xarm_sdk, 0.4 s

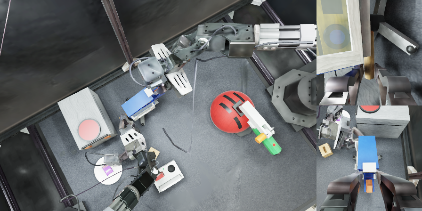R 269 -11 175, 2 61 -79, 100 0 3, 24. L 259 117 39, 90 -5 -44, -44 1 -90, 16. Camera 131 52 753, 15 -8 -99, -51 -86 0
right.set_servo_cartesian([269.1, -10.7, 174.6, 178.1, -37.4, 91.4])
right.set_gripper_position(374)
left.set_servo_cartesian([259.4, 117.5, 38.5, -116.0, -0.8, -92.5])
left.set_gripper_position(260)

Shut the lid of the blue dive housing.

right.set_servo_cartesian([265.6, -14.1, 145.6, 179.5, -35.0, 91.1])
right.set_gripper_position(290)
left.set_servo_cartesian([260.1, 117.9, 38.6, -116.0, -0.8, -92.5])
left.set_gripper_position(0)
